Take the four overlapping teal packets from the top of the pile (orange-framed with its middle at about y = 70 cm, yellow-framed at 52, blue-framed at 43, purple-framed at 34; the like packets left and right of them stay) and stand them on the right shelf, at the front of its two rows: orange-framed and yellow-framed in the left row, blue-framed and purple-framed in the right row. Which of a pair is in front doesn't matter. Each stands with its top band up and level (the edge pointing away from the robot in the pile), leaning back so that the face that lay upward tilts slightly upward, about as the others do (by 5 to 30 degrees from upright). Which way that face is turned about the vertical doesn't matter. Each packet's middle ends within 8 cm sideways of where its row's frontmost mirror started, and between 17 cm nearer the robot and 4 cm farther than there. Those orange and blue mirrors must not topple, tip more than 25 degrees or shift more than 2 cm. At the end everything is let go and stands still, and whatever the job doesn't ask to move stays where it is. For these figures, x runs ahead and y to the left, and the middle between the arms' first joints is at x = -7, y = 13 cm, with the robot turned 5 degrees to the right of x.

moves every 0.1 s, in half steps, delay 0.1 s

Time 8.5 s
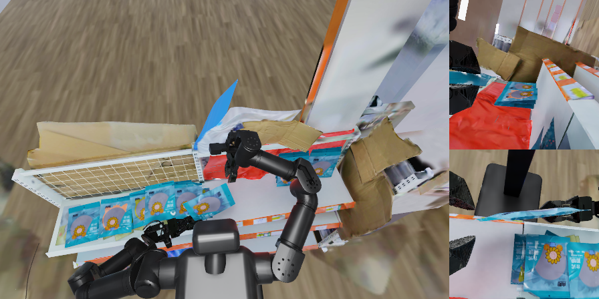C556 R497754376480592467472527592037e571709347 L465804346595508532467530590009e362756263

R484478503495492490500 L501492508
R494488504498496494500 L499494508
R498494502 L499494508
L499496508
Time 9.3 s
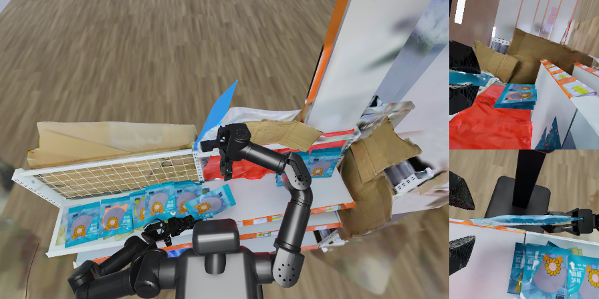C556 R494751376488592462468533589037e562699347 L465803346595509530468528591009e362756264

R499516492502500502500
R497530484
R498550470502502502500
R498564464504502502500e530510494
R500552468502500502488e525502492
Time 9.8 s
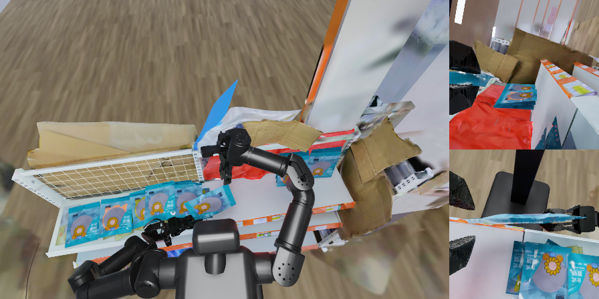C556 R493758373486592465468530590037e565701347 L465803347595509531468528591009e362756264

R505532480500502500488
R503514492500502500466
R502506496500500500472
R500502498500500500482
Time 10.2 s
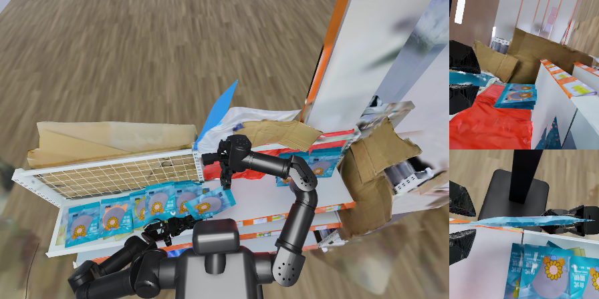C556 R493763369485593465469529590014e568701346 L465803347595509531468528590009e362756264

R500502498500500500493
R500502498500500500494
R500502498500500500494
hold
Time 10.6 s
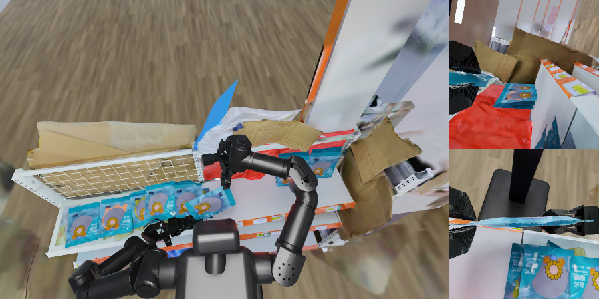C556 R493763369485593466469529591008e568701346 L465803347595509531468528590008e362756264

L498498500500500500539
L496498500500500500539
R530502508503498490493 L474496492500500500532
R557502518507498482493e507464484 L455500483498500502515
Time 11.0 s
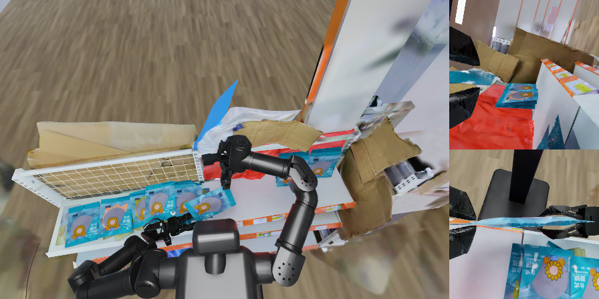C556 R494764369487593465469529590009e568701346 L464802347595508531468527591037e362754265

R598502531512498469492e514448475 L429514477490492495505
R630500541517496459492 L412520474485482489500
R639502543519496455492 L419534479477472482500
R638504541517496455492 L435538482473468478500
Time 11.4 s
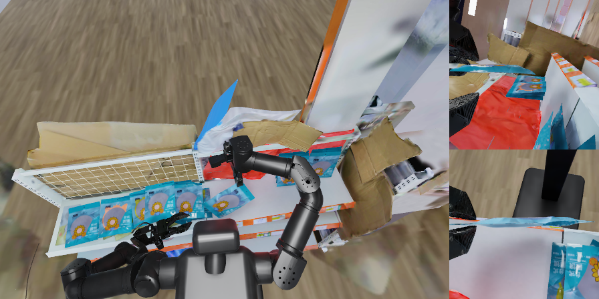C556 R515766375510596473473528592009e571694342 L449800346592502540462534586046e358745265

R638508539517496457492 L445534486474464474500
R640512539517498457492 L447532490474464474500
R638516537515498457492e499464480 L451530491474464472500
R636518537513496457492e491466483 L452528493476464472500
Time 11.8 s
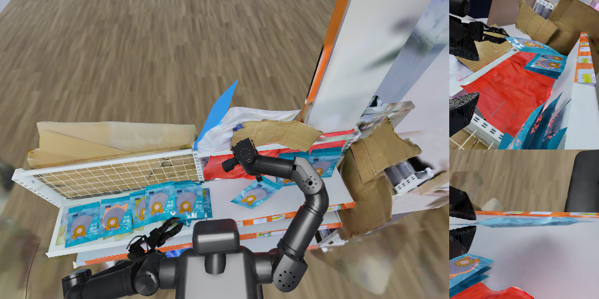C556 R543769384540591485479525594009e573689338 L437805346578495563450555567046e360747258

R640516539515496457492 L456526493476464472500
R638522537515496457492 L456524493478464472500
R636530533515498459492 L456526493478464470500e526516446
R632536533513496461492 L456526493476464468500
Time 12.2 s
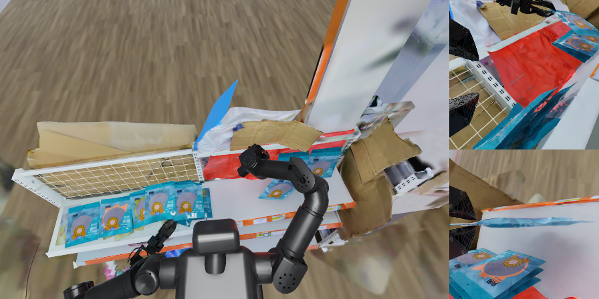C556 R571774392566575497482520596009e572686337 L427809347556492582448574543046e364751249

R630542533511498463492e478526525 L458524493476466466500
R630544533511498463492e478540531 L458524495476466466500
R626538539510498465492 L458526495476466466500
R624542538508500470492 L458526495474466466500
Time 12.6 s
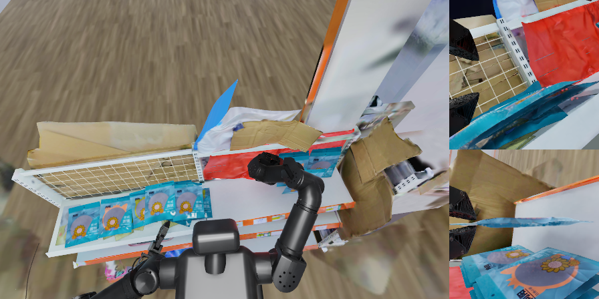C556 R597781401583556505484515598009e570692342 L416813348531495595460590518046e368753241

R617538544506500476492 L458528495474466466500
R615536546505500480492 L458526495476466464500
R601530545503500486492e532570506 L458530497474466464500
R590526538501500492492e536566500 L460532499474468464500
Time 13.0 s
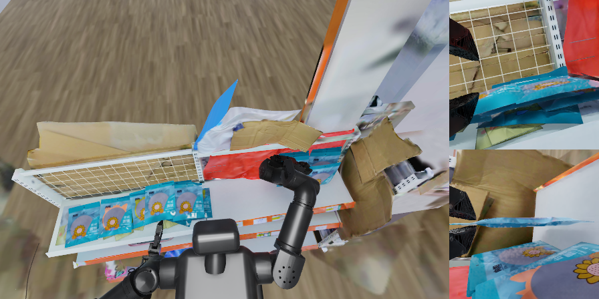C556 R619788411590542509484513598009e571705346 L406818349505508600483598493046e372754235

R563520524502502496492 L472530502478472468500
R539510517 L480530505480474473500
R515504511 L490522505485482479500
R506498504 L497508510493490487500
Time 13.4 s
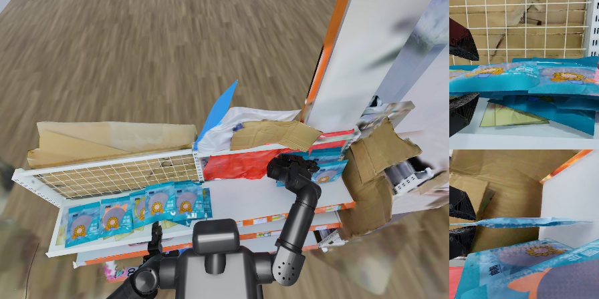C556 R630792415592539509485512598009e575713346 L400826349489525596508597476046e376755231

L500504504496496494500
R502498502e510506497
R502498502e510506497
hold
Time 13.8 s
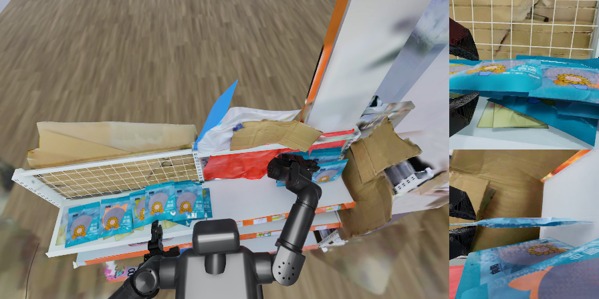C556 R631792416592539509485512598009e575714346 L400826350487528595513596474046e376757231

hold
R500496504
R500496502
hold
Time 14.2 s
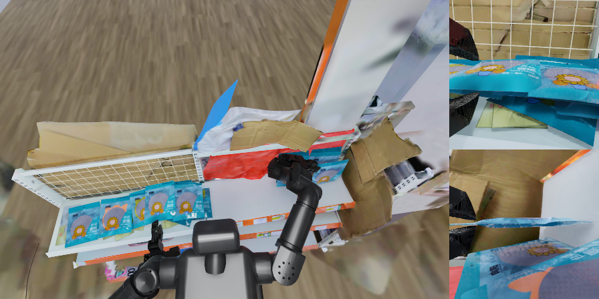C556 R631792416592539509485512598009e576714346 L400826350487528595513596474046e376757231

hold
hold
hold
R497506510 L497510516
R497512522 L494520534
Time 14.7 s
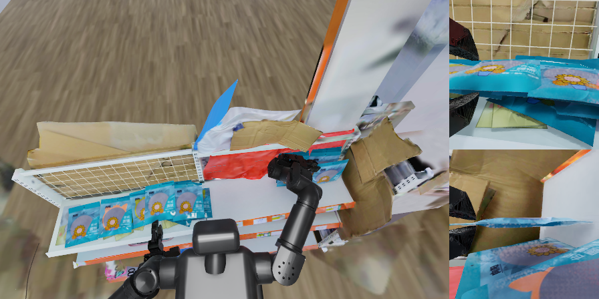C556 R631792416592539509485512598009e576715346 L400827351487528595513596474046e376757231

R494518526 L493504546
R494518526 L495486548
R495516520 L493478548
R497514514 L493476548
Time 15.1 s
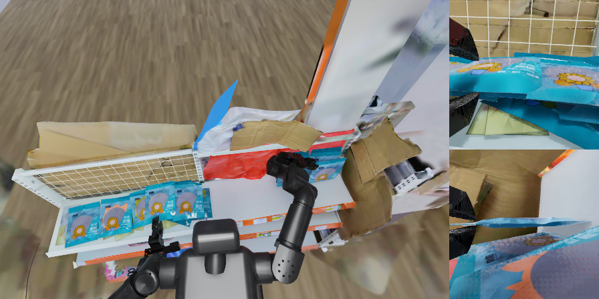C556 R630795421592539509485512598009e573719348 L399828358487529595513595473046e377761234

R500512506500500500517 L496484532516498503482
R500508502500500500517 L499490518530498504482
R496506500500500500513 L502508504530500504467
R494504500500500500505 L500508506530500506475
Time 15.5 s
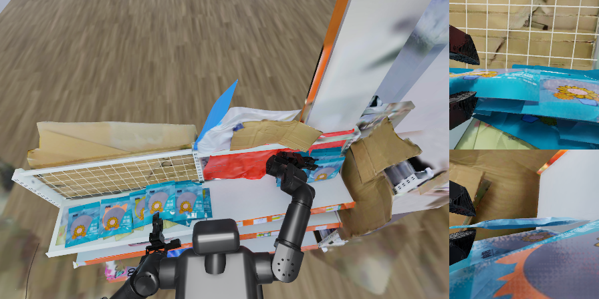C556 R630796422592539509485512598021e571721348 L399826362487516598512598485030e379766236

R468500496 L498502506518500503474
R443496490 L500496506506500500484
R415484478500498502512 L500478498504500500490
R404472463500498502512e490456499 L501466486506500502490
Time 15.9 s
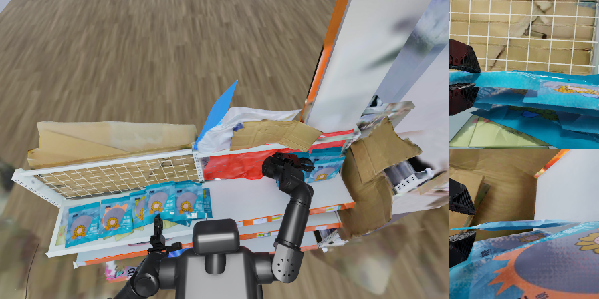C556 R623796420592539508486512598025e570720349 L399826362486506599511599495010e382770235

R420466461500498500510e496452496 L502454468508500503490
R443466458 L505456454506500502490
R474478476 L505462458
R492490495 L504472466502500500490
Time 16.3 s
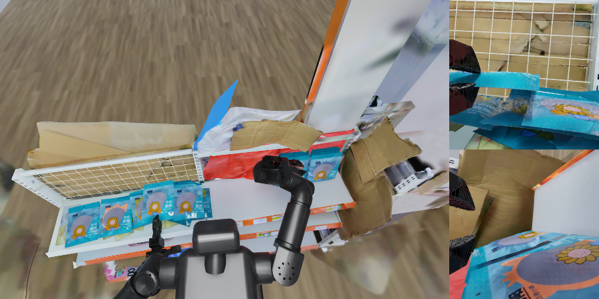C556 R609790411592539509486512598036e568712349 L400818356486501599510600500010e381765232

L501484480
L501496492
hold
hold
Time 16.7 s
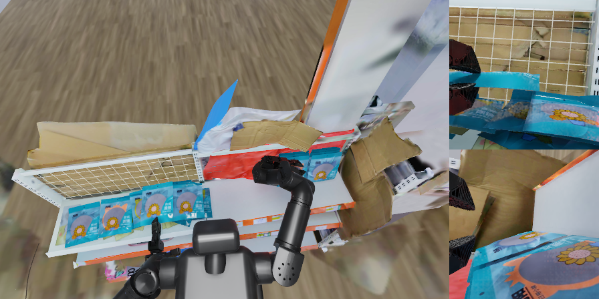C556 R608789411592539509485512598036e569710348 L400815353486500599510600501010e381761229

hold
R476492492495500510500 L516488499505506508490
R451486483493502520500 L532478498511514517490
R416474472490504533500 L552474496514522525490
R392470463487504541500 L566468498520528531490
R380464464487504545500e512436473 L570472501522530534490
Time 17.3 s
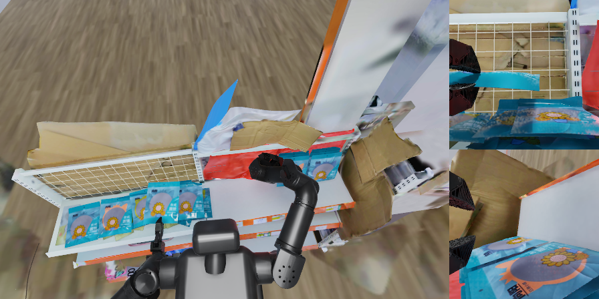C556 R596787406584554503485517597036e571703346 L409810351499491600496599509011e379761231

R380466462487504547500e510446475 L568476501522530534490
R382464466487504545500 L566480500522530534490
R384468464487504545500 L562482500524532534490
R384474462487504545500 L560486502524530536490
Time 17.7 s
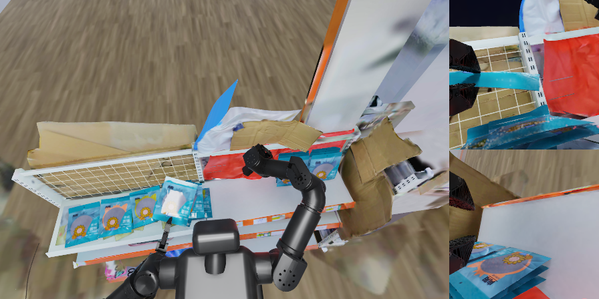C556 R572782397562578492483523596036e574694341 L424805350526478594477593528011e376762236

R384478460485504545500 L560488504524530536490
R384480460485504545500e507490492 L558490504524530534490
R384482460485506545500e504494494 L558492504524530534490
R386478464487506545500 L558492502524530534490
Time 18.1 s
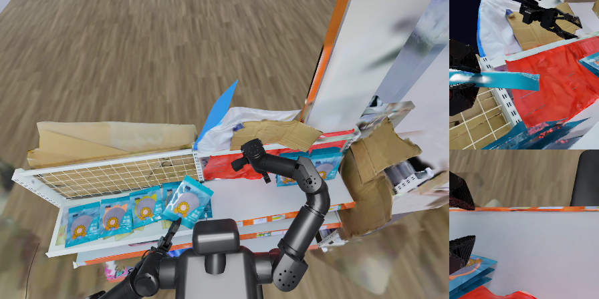C556 R548778387533592480478528594036e577693339 L437803349553474581463579549011e373764243

R384482462487504545500 L556494504524530534490
R385490458483504545500 L556496504524530536490
R385490458483506545500 L556496506524530536490
R396492463485506541500 L556496506524530534490
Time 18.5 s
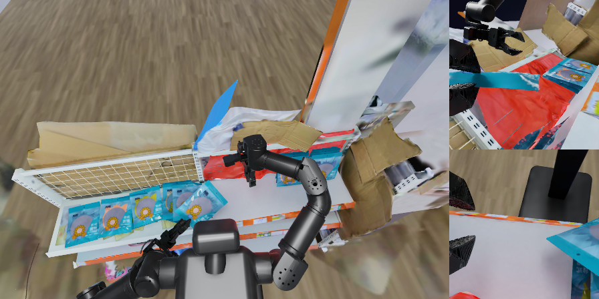C556 R523774379501595469472530591036e578695339 L450803347576479562460559570011e370764251

R408494466487504537500 L554496506524530534490
R437498476490502525500 L550496507522526530490
R463500483493502516500 L546492507520524525490
R480502493495500508500 L532492508515516519490
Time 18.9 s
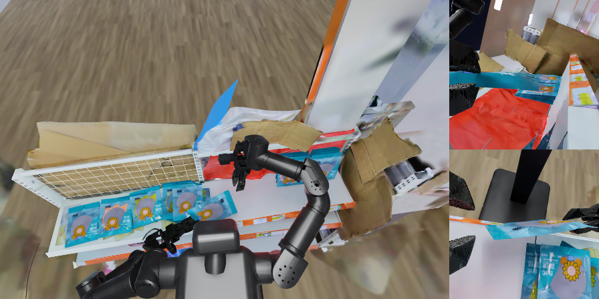C556 R507773373480590463468530590036e579700340 L461805346590491542465539585011e367764258

R494502498 L517490509511510511490
L510492507506504504490
L503494508
L500494506
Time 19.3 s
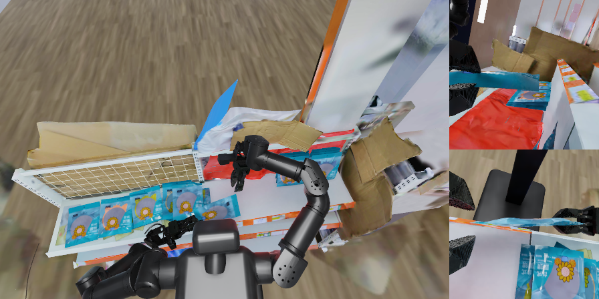C556 R506773372478590461467530590036e579701341 L465804346593495535468532589011e366763262

L500496506
L500496506
L500494506
L500496506
L500496504
hold
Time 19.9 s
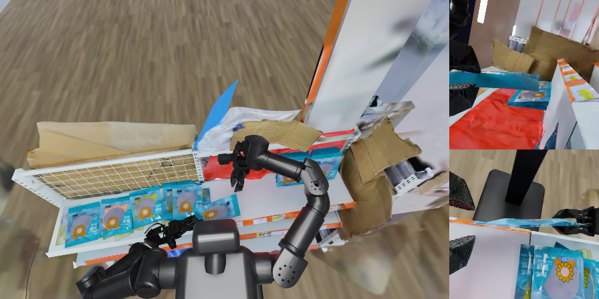C556 R506773372478589461467531589036e579701341 L465804347593495535468532589011e366763262

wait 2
R496516494
R493532485
R490554473498502500500
R488568467
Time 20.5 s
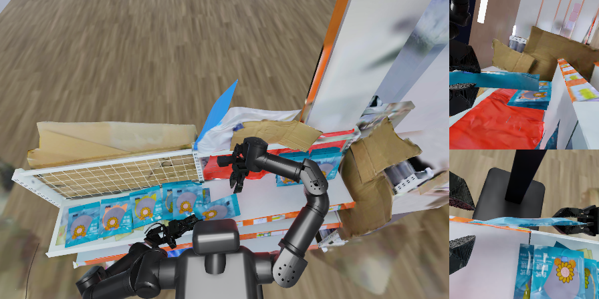C556 R505777371477590462467530590036e580703341 L465804347593495535468531589011e366763262

R492556471498502500489
R497536478498500500489e508528503
R501516490498500500467e508518501
R498506494498500502472
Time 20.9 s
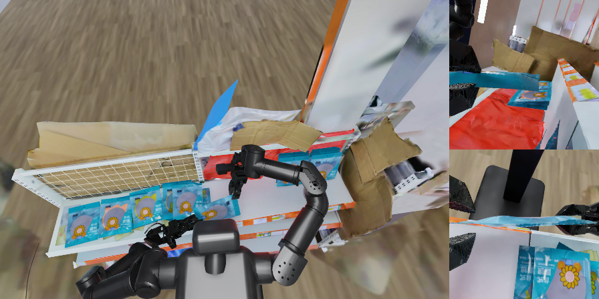C556 R503786367477590462468530590024e581707342 L465804347593495535468531589011e366763262

R500502498500502500482
R500500498500502500491
R500500500500500500491
R500500500500500500491
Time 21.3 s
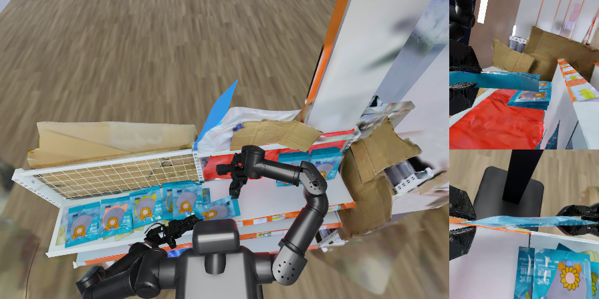C556 R503787366477589462469530590010e581708342 L465804347593495535468531589010e366763262

L498500500500500500538
L496502498500500500538
R526490508503498490491 L477504490500500500531
R551480515505498482491 L457506481500500500514
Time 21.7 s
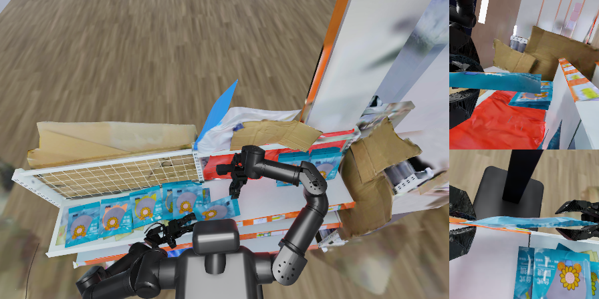C556 R504787366478590462469531590010e581707342 L464802347593494536468531590037e366762262

R584466532512496469491 L432520473490490499505
R611456542517494457491 L416526472480478497500
R621454544519494453491 L422534475472466494500
R623458544519494453491e497452480 L435536480466458492500
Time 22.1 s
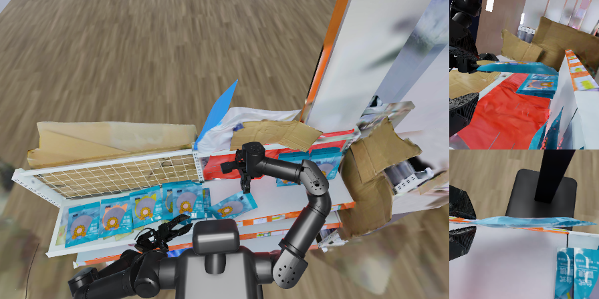C556 R523781373502595469473531591011e580699339 L450803346588493547458537583046e362754260

R627466545517494453491e497458482 L447532478465454488500
R625472543517494455491 L451528481467454488500
R627480543517494453491 L455526481469454486500
R628484541515496453491 L457524483471454486500
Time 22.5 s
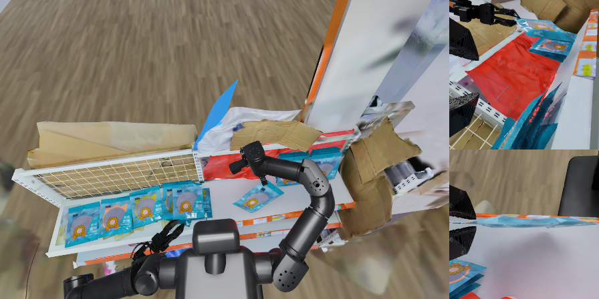C556 R549775382535592482478527594011e580691336 L437807346566500575438556555046e361747255

R630498539515496453491 L457524485473454484500
R632506541515494453491e472474500 L457524487473454482500e524510439
R628520539513494455491e465484510 L458524491473454480500
R628522541515496453491 L458522493475456480500
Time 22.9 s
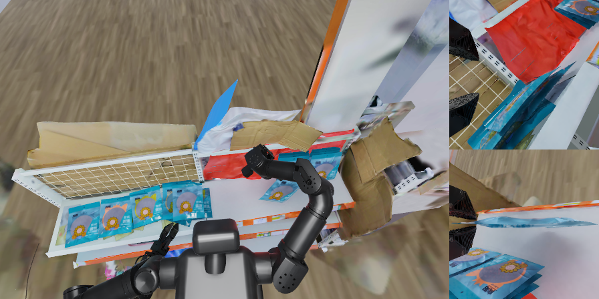C556 R575776391563577494482522596011e576688336 L427811345537509593432571520046e364748247

R624534538513496457491 L460522495477460478500
R622546534511496461491 L460524497478462476500
R618544536508498466491 L460526499478464474500
R616544538506498468491 L460524503480466473500
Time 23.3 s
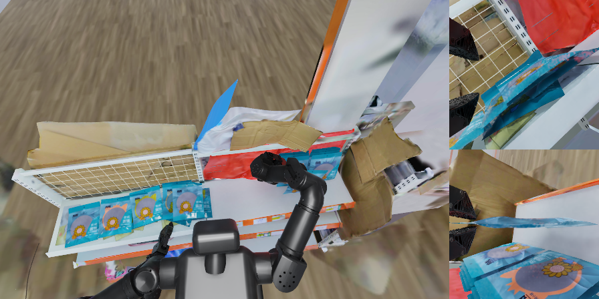C556 R600782400583556504484517597011e572693341 L417815346510521597443581488046e369751238

R611538544508498476491 L461524509480470473500
R607538543505500480491 L461520515480472473500
R595530543503502486491e528570508 L461520517480474473500
R584526538501500490491e530566502 L461522519480474473500
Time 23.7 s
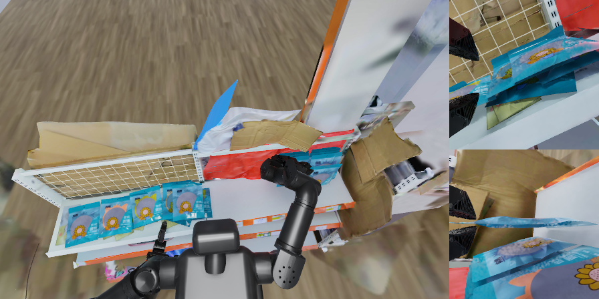C556 R621789410590542508484514598011e572705346 L408822347494537593466587463046e370752237

R561520522 L460524523480476473500
R539514515 L462522526480478473500
R515506509 L472522526480482477500
R506500502 L480522527483486479500
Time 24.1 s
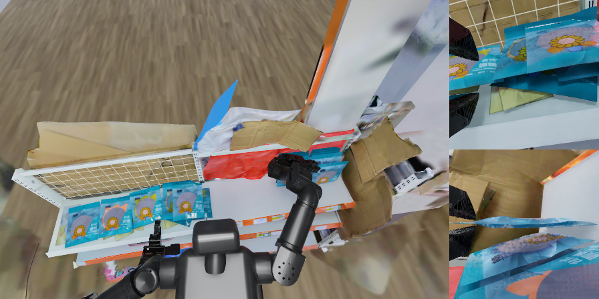C556 R631792415592539508485515598011e576713346 L400830350488555582493582444046e369753239

L490516523491492485500
Re512510495 L495510518495496492500
Re512510495 L499508510
R504502496 L500500506
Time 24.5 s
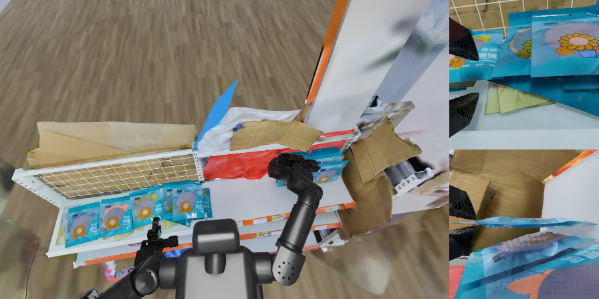C556 R631792416592539508485515598011e576714346 L399833354489563577504578437046e369755241

hold
hold
hold
hold
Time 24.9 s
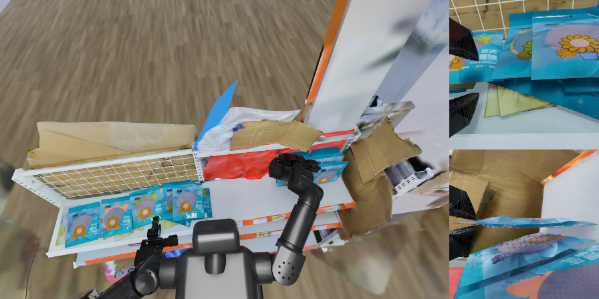C556 R632792415592539508485514598011e577715345 L398833354489563577504578437046e369755241

hold
hold
hold
R497506510 L499510516
R497512520 L498518532
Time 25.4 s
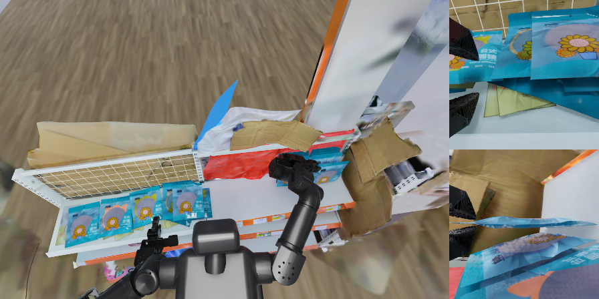C556 R632792415592539508485514598011e577715345 L399833354489563577504578437046e369756242

R496514526 L495508544
R496514526 L495498544
R497512520 L493494544
R497512516 L493496544
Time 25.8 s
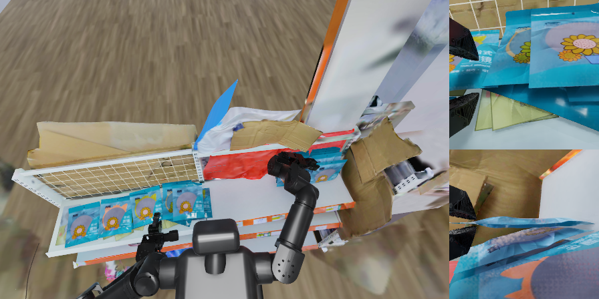C556 R631795420592539508485515598011e574719347 L398835362489563577504577437046e370760245

R497510508500500500515 L494482530518500501500
R498508504500500500515 L493464518534500504500
R496504502500500500512 L488474497536500504494
R494502500500500500506 L487488487534498504494
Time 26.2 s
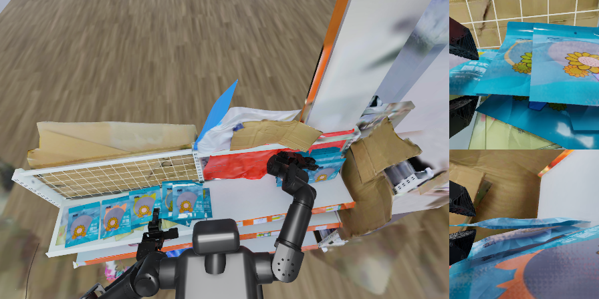C556 R631796421592539508485514598021e573721348 L397830368489550586503587450047e372763244

R468498496 L483498483534498506482
R442494492 L487504481534500506484
R415482480500498500512 L485512479534498506470
R404472465502498500512 L485512479534498504476
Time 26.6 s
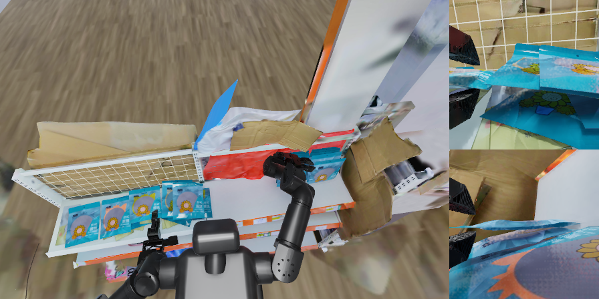C556 R623796419592539507486515598026e571720349 L395828365487524596499597476029e378766238

R422466461500498500509e494452496 L487506489520500503474
R445462460 L484500499504500502484
R476476476 L493476491506500500490
R492490495 L500462476510500501490
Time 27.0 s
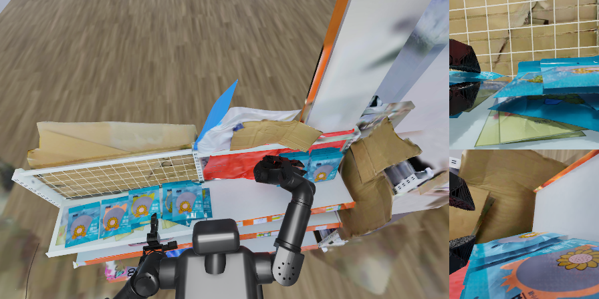C556 R609790411592539507486515598036e569712348 L392828363487511598498599488011e381768235

R502496500 L505456452510500501490
L506448442512500503490
Re488490503 L505456448510498503490
Re486490503 L503468456506498502490
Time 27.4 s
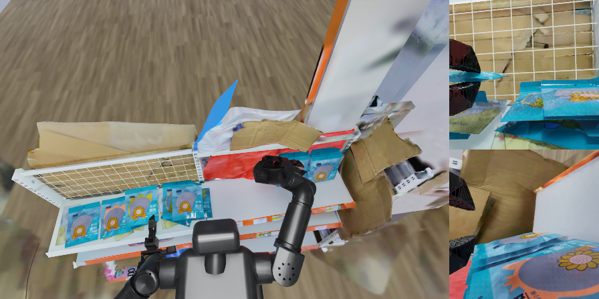C556 R609789410592539507486515598036e569710348 L394818356487502599497600497011e381763230

R498496504 L500482474
L499496488
L498498496
hold
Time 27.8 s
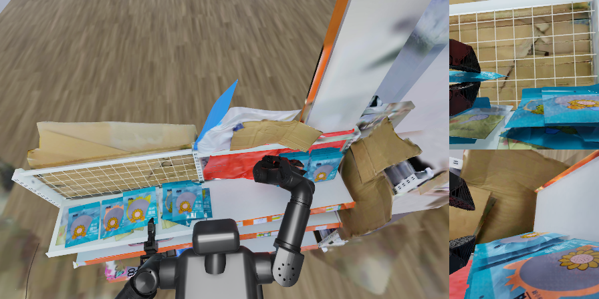C556 R609789411592539508486515598036e568710348 L394815352486500599496600499011e382760227

hold
L498500496
hold
hold
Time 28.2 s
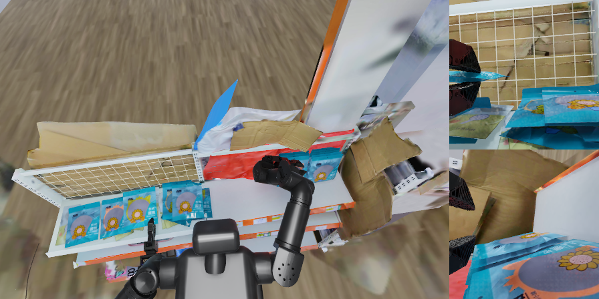C556 R609789411592539508486515598036e568709348 L394815352486500599496600499011e382760227

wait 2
R476486492497500508500 L518490499506508506490
R453474485495502518500 L534480498509514513490
R413454476492502530500 L558478496513524521490
R390442469487504539500 L576472497516532529490
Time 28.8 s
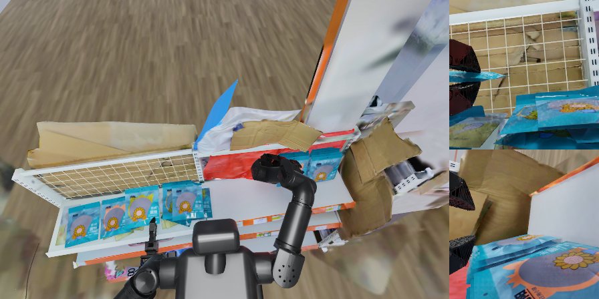C556 R603786408588546505486517598036e569704347 L399811351494494600489599505011e381759228

R374436469487504543500 L578476497518534531490
R376438472489504543500e500432468 L576474501520534531490
R374444467489502543500e496440472 L572482503520534531490
R374440471489502541500 L570484503520532531490
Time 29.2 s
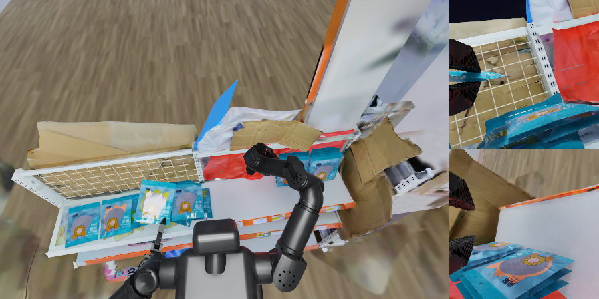C556 R578776400570571494484523596036e571691341 L416806350521483596470593523011e377759232

R372448467487504543500 L570486503520532531490
R372454467487504545500 L568488503520534531490
R372460465487504545500e495480490 L566490504520534533490
R370462463487504545500e488482493 L566492504520534533490
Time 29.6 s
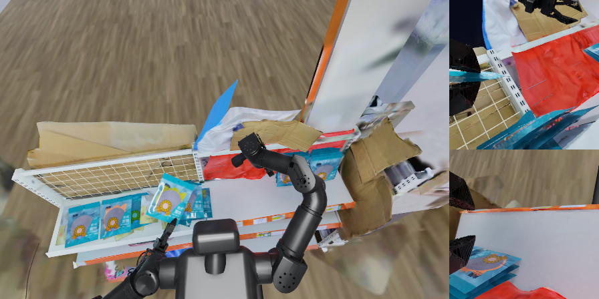C556 R552767392545588484480528594036e571686338 L431804348548478585458579544011e373760239

R372464465487504545500 L564494504520532531490
R370468465485504545500 L562496504520532531490
R370478461485504545500 L562496506520534531490
R368482459485504545500 L562496506522534532490
